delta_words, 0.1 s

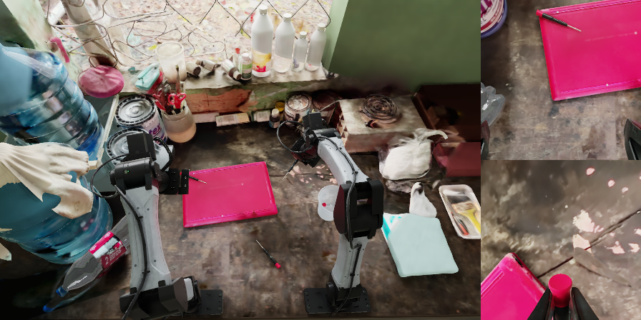R 201 844 589, -13 92 37, 77 33 -55, 13. L -227 674 385, 0 90 43, 100 0 -1, 98. Camera 984, -2 82 57, 100 3 0

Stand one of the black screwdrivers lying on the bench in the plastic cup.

R right 39 up 47 near 31 tipaway 10 ccw 2 tipright 12 close 13 L right 0 tipaway 0
